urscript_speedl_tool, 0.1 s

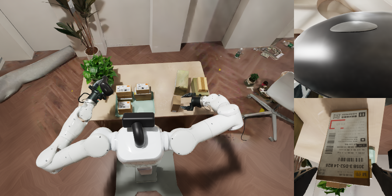R 262 1117 597, -78 56 30, -29 11 -95, 81. L -314 911 640, 46 -7 89, 54 81 -22, 50. Camera 1256, -1 87 49, 100 2 0

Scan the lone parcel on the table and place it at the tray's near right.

speedl(in_tool([0.000, 0.000, 0.000, 0.00, 0.00, 0.00]), a=5) # right
rq_move(0) # right
speedl(in_tool([0.000, 0.000, 0.000, 0.00, 0.00, 0.00]), a=5) # left
rq_move(241) # left
